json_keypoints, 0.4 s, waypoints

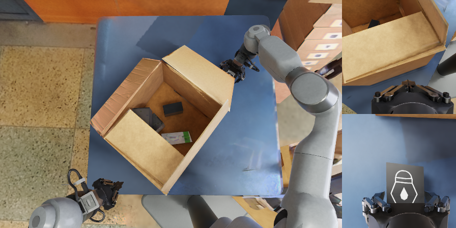R 449 -580 46, -4 21 -98, 98 19 0, 89. L 402 84 350, -6 -36 -93, -98 21 -1, 0. Camera 357 -101 1138, 13 -12 -98, -68 -74 0
{"right": {"points": [454.5, -604.7, 163.8, 395.9, -590.3, 46.6, 502.8, -569.4, 46.4]}, "left": {"points": [409.9, 126.9, 461.9, 392.6, 86.3, 349.9, 412.1, 82.1, 350.2]}}

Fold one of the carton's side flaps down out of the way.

{"right": {"points": [456.1, -604.0, 196.9, 397.4, -589.7, 79.7, 504.6, -568.8, 79.4]}, "left": {"points": [379.8, 77.1, 461.8, 357.4, 35.0, 351.2, 376.6, 29.4, 351.3]}}
